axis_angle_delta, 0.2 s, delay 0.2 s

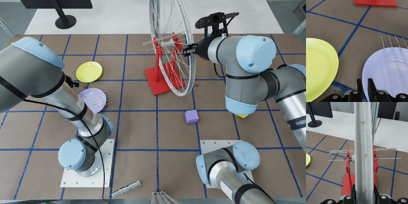R 358 -116 491, 72 26 -64, 35 -94 0, 24. L 439 505 101, 24 -69 -68, -93 -37 4, 13. Camera -114 24 942, 46 0 -89, 0 -100 0

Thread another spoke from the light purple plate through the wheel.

right position: 0.0 0.0 0.0; rotation: -0.09 0.46 0.88 0.1; gripper: 0.0
left position: -8.2 4.8 -3.2; rotation: -0.83 -0.55 -0.07 8.6; gripper: 1.3
